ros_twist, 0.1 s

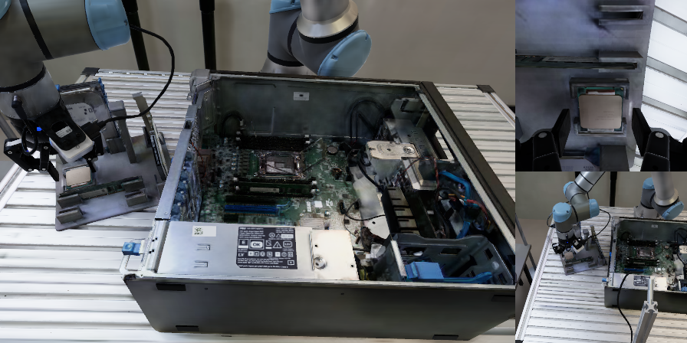R 354 -425 37, -11 -4 -99, 37 -93 -1, 60. Camera 763 -112 477, -69 5 -72, 2 100 5

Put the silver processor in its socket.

twist: {linear: {x: 0.000, y: 0.003, z: -0.010}, angular: {x: 0.00, y: 0.00, z: 0.00}}
gripper: {position: 0.060}
